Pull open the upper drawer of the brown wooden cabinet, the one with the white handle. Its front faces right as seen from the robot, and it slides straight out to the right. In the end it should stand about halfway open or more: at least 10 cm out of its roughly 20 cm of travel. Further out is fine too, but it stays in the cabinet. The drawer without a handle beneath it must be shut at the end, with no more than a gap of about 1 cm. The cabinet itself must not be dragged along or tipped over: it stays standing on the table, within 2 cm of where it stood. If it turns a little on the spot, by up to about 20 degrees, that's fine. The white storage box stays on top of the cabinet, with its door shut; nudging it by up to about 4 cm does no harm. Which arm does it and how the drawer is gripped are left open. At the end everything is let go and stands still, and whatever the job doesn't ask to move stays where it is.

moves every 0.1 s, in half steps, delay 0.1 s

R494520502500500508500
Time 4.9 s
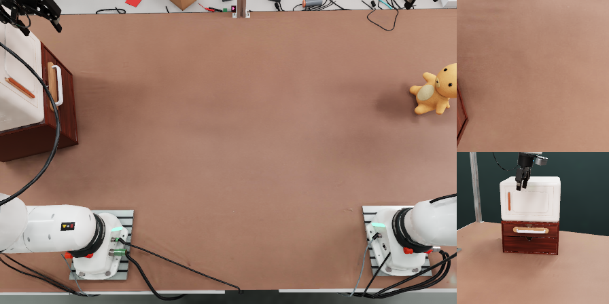C571 R370654392505599484600496507089e380592286

R490538502500500518500
R488560506500500528494
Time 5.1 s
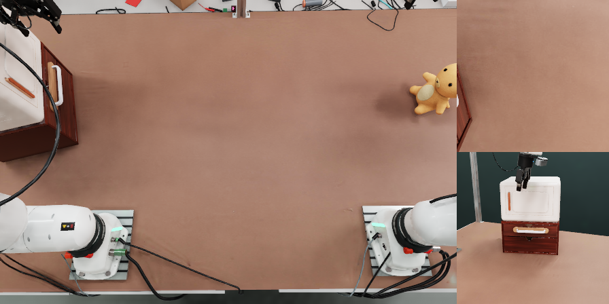C571 R369656392501599484600500507089e380592286

R488566506499498532494
R488550504500498524495
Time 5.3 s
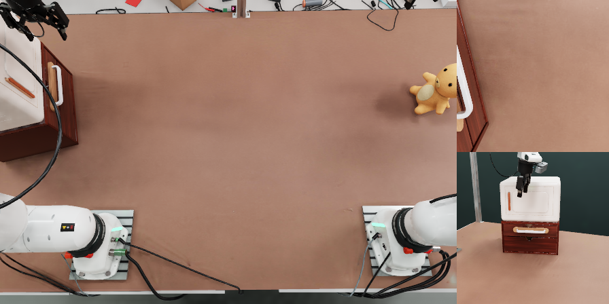C571 R368663393491598483599511507086e381592286

R488552506500500524500
R484556506502500528500
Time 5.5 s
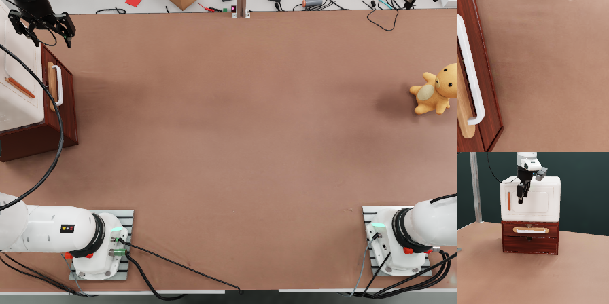C571 R367668393482597482598519508083e382592287

R492550506502500524500
R492552506500500524492
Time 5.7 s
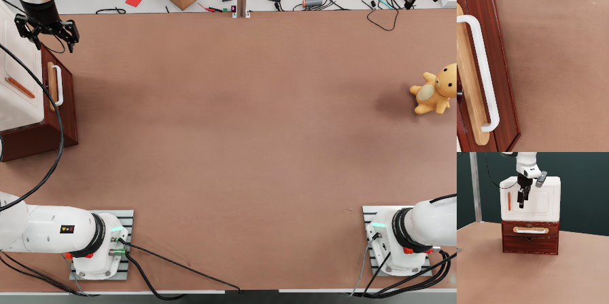C571 R366674394473595483595529508083e383592287

R480550506499498530493
R492548506500500524494
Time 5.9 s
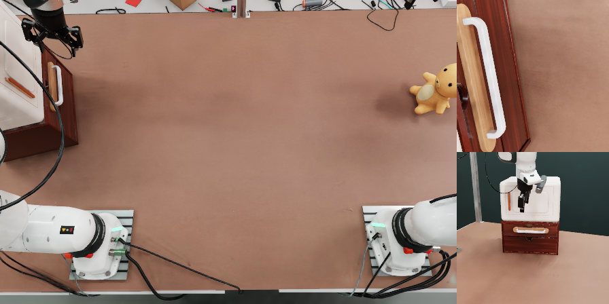C571 R363680394461590482591541508075e384593290

R496550508500500524500
R482546506501498532500
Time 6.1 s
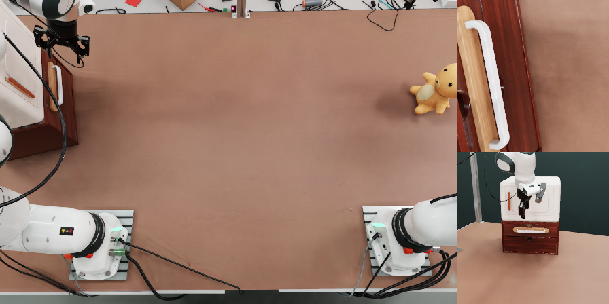C571 R364685394456588482589546508076e385594292

R490542504500500524500
R498548508500500522492
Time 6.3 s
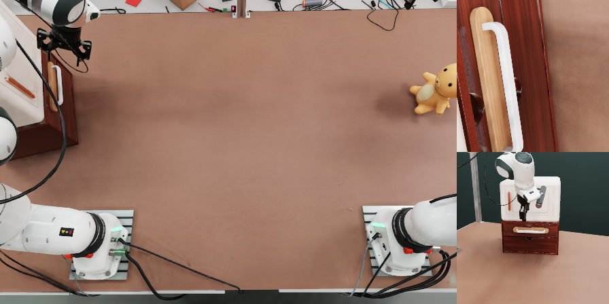C571 R363692395445581481582557507076e386596295

R478540508501498530492
R480560506499500540490
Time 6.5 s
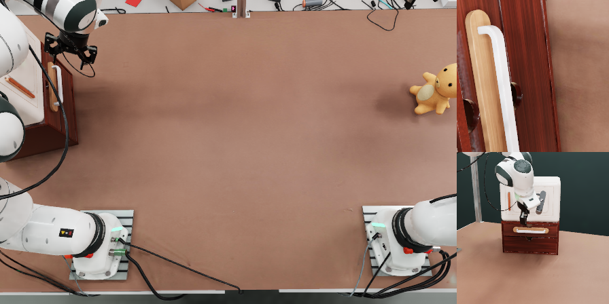C571 R361694395440578481578562508071e387597298

R490568506499500538500
R488528506500498522500
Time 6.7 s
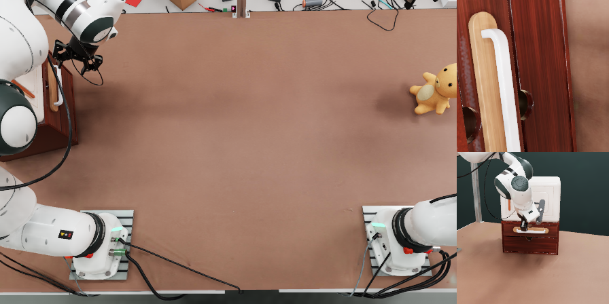C571 R359701395430568481568573508066e389600304

R482516504500498520500
R482520504500498522500
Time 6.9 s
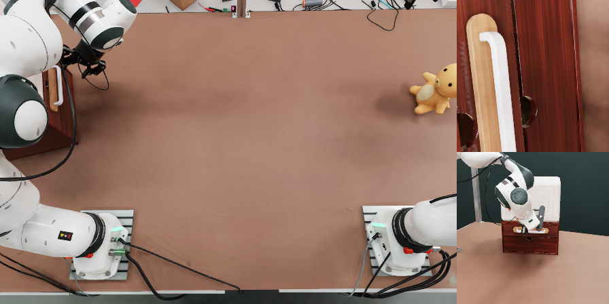C571 R357704396424562480562578508065e391604308

R488536502500500526500
R490528504500500522493
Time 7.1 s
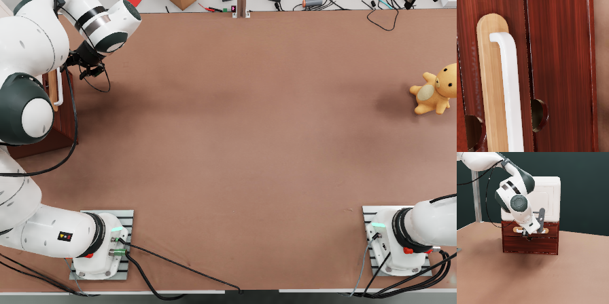C571 R356707396419556480555583508065e392605310

R486508502500500518493
R488506502500498514494
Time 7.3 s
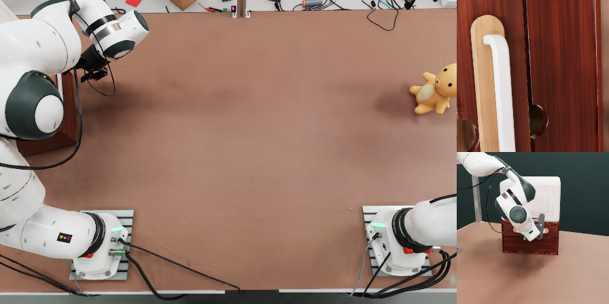C571 R355710396416549479549587507060e394608314

R492512502500500514500
R492510504500500514500
